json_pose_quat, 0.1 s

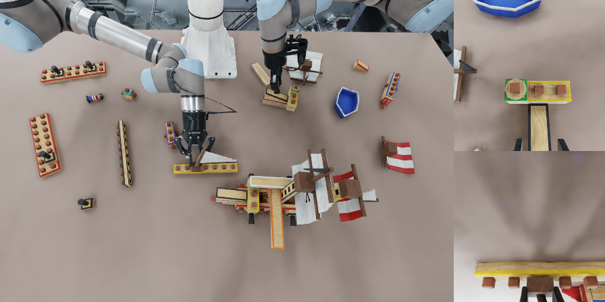R 538 -52 42, 77 -1 -63, 1 100 0, 31. L 258 264 95, 9 31 -95, 96 -28 0, 43. Camera 803 7 704, -42 7 -91, 6 100 5
{"right": {"position": [0.538, -0.052, 0.042], "rotation": [0.427, 0.005, 0.904, -0.002], "gripper": 0.031}, "left": {"position": [0.258, 0.264, 0.095], "rotation": [0.097, -0.789, -0.592, -0.132], "gripper": 0.043}}

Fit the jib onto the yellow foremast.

{"right": {"position": [0.538, -0.052, 0.040], "rotation": [0.427, 0.005, 0.904, -0.003], "gripper": 0.000}}
